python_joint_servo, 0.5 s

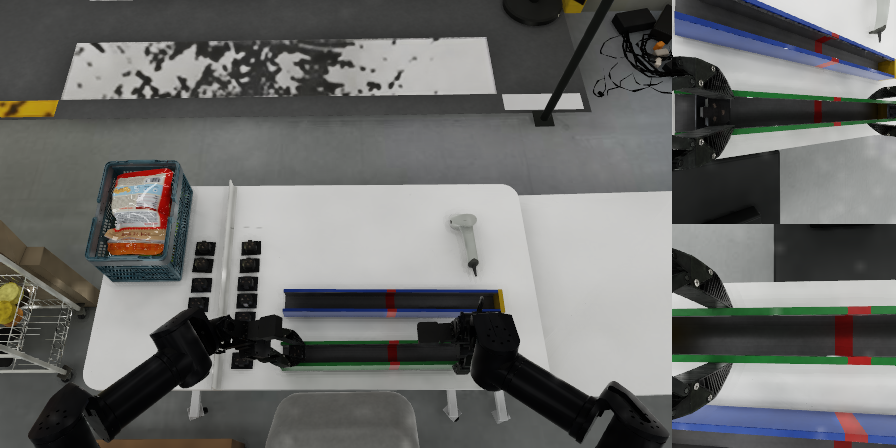R joints -26 -52 59 -104 25 47 65, 351 -287 46, 0 1 -100, 100 -3 0, 62. L joints -39 52 -71 -93 16 13 -44, 364 107 79, -2 -62 -79, -100 3 0, 32. Camera 70 6 1362, 45 0 -90, -4 -100 -1
right.servo_j([-0.458, -0.902, 1.036, -1.817, 0.443, 0.813, 1.130])
right.gripper.move(0.062)
left.servo_j([-0.676, 0.915, -1.244, -1.629, 0.280, 0.224, -0.759])
left.gripper.move(0.032)

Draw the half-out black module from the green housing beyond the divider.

right.gripper.move(0.021)
left.servo_j([-0.659, 1.013, -1.226, -1.515, 0.297, 0.029, -0.827])
left.gripper.move(0.000)
